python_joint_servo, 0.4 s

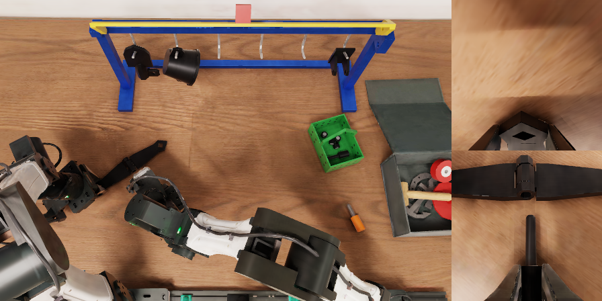R joints 70 127 71 9 23 23, 250 208 19, 58 44 -69, 60 -80 0, 16. L joints 30 101 48 -34 22 -95, 265 338 14, 21 -29 -93, 81 59 0, 31. Camera 42 35 898, 34 -1 -94, 0 -100 0
right.servo_j([1.219, 2.209, 1.235, 0.158, 0.393, 0.397])
right.gripper.move(0.016)
left.servo_j([0.517, 1.757, 0.830, -0.601, 0.377, -1.664])
left.gripper.move(0.031)

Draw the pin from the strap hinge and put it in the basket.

right.servo_j([1.231, 2.189, 1.207, 0.149, 0.387, 0.412])
right.gripper.move(0.013)
left.servo_j([0.511, 1.748, 0.804, -0.583, 0.371, -1.677])
left.gripper.move(0.000)
